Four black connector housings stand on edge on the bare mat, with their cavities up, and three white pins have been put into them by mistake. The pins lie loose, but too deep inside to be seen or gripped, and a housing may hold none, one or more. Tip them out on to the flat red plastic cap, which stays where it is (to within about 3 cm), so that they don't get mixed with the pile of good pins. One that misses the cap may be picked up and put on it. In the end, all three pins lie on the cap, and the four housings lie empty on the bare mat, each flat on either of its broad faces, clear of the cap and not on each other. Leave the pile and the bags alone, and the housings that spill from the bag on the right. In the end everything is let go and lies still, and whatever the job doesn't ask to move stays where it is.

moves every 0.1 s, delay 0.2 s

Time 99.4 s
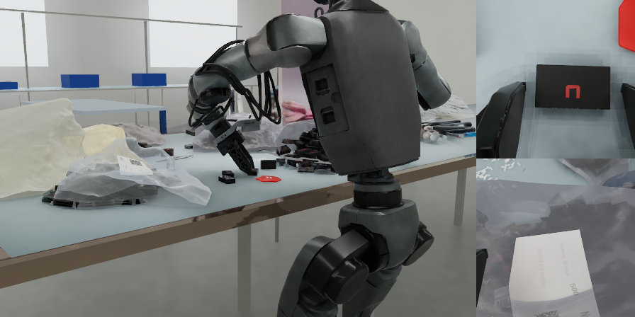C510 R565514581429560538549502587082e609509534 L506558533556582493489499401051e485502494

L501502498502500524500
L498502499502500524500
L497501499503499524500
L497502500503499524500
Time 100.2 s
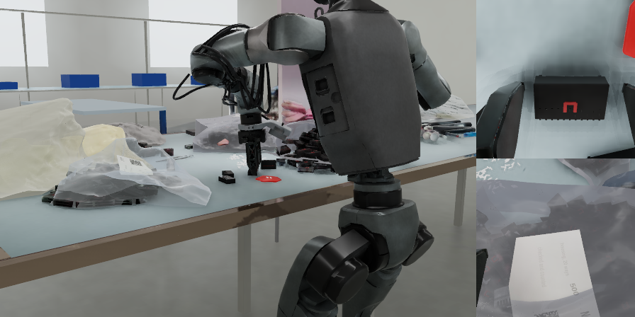C510 R565514581429560538549502587082e609509534 L507558533506600497487498401052e483493497

L499499502
L499499502
L499499502
L499499502
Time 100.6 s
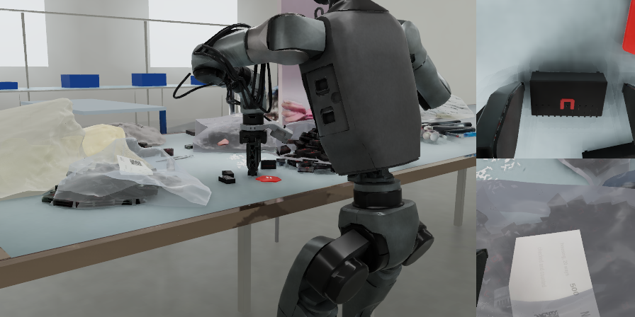C510 R565514581429560538549502587082e609509534 L506558532501600498488498401052e484493498

L499499502
L499499502
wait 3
L500499501500500500492
L500500501500500500492
L500500501500500500484
L500500501500500500484
L501499501500500500484
L501499501500500500484
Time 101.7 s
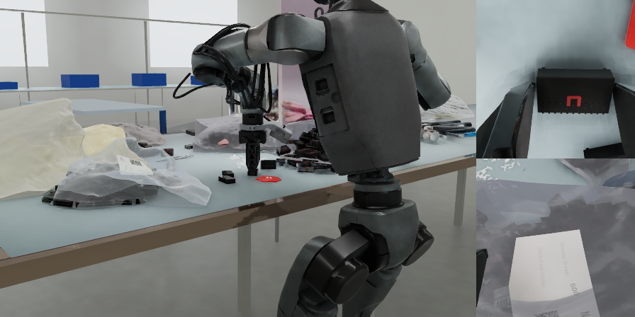C510 R565514581429560538549502587082e609509534 L506558533501600498488499401039e484493498

L501500501500500500492
L501500501500500500492
L503497498500498500492
L505493496500497500490
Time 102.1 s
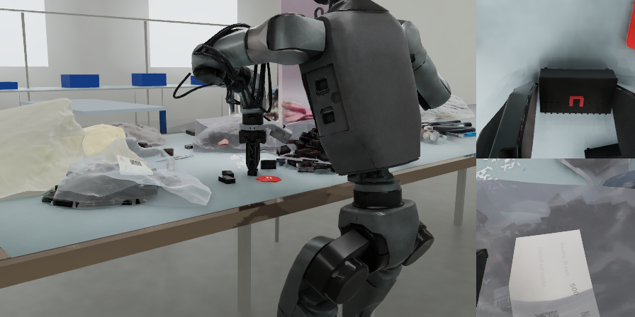C510 R565514581429560538549502587082e609509534 L506558533501600499488499401038e484493498

L509492492500493499490
L511494489500490498490
L513495487499488497490
L514496487499488497490
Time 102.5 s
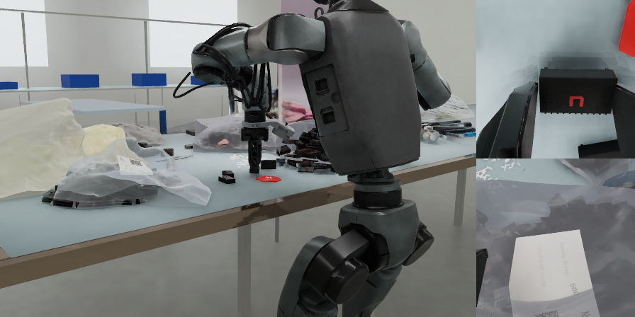C510 R565514581429560538549502587082e609509534 L507556532500600500491500400038e484493498

L510497491499492497490
L510498491500493495490
L510499490500493494490
L511499489500493493490
